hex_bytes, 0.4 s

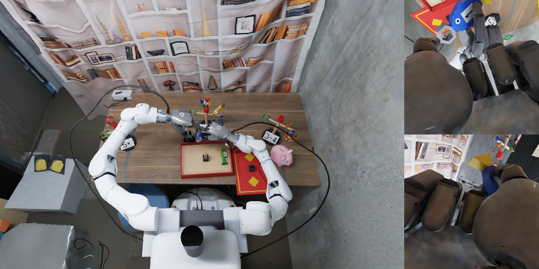R -49 1124 613, -82 52 23, 39 81 -45, 12, tips -33 -153 230, -33 -172 230, -9 -140 134, 11 -142 126, 27 -153 114. L -68 1048 568, 36 92 -16, 87 -27 42, 40, tips -42 145 229, -42 194 229, -13 148 138, 9 151 137, 24 157 120. Camera 1416, -2 88 47, 100 2 0

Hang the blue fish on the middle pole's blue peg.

7F681B8117FC7FD813FFF8008008008008008008008008008008008008008008008127F57DA80680D7F48B4800800800800800800800800800800800800800800800
